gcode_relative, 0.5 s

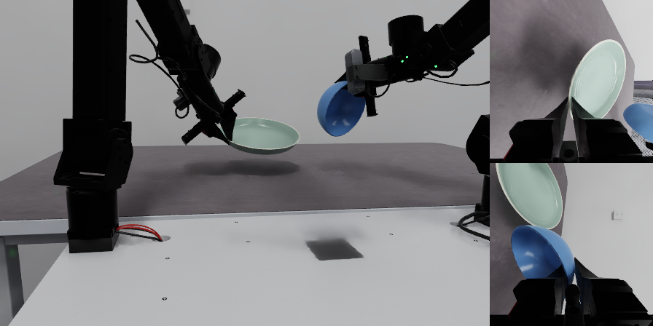R 359 -177 215, 87 44 -21, 18 10 98, 9. L 370 86 85, 50 -44 -75, 21 -77 60, 6. Camera -495 183 196, 97 -15 -19, -16 -99 1

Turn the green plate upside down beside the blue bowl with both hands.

T1 G91 G1 X-2.2 Y17.2 Z-3.6 A1.1 B-1.0 C1.7 S0.0
T2 G91 G1 X16.4 Y24.2 Z28.6 A7.5 B-17.2 C-5.0 S0.0
